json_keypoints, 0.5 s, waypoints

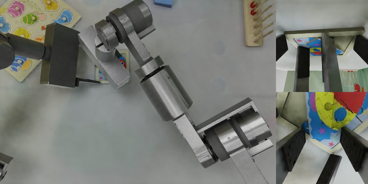R 520 53 21, -4 14 -99, -80 -60 -5, 48. L 533 74 22, -7 -65 -76, 100 -10 -1, 94. Camera 380 -38 789, 9 -2 -100, -2 -100 2
{"right": {"points": [525.1, 36.1, 139.6, 547.4, 73.4, 22.7, 492.9, 32.9, 19.1]}, "left": {"points": [541.1, 151.6, 113.3, 589.7, 68.4, 21.8, 476.2, 79.4, 22.7]}}

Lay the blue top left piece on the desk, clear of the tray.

{"right": {"points": [523.8, 36.3, 138.5, 543.0, 71.1, 21.6, 496.0, 36.6, 18.1]}, "left": {"points": [541.0, 151.2, 113.2, 589.6, 68.0, 21.8, 476.2, 79.1, 22.5]}}
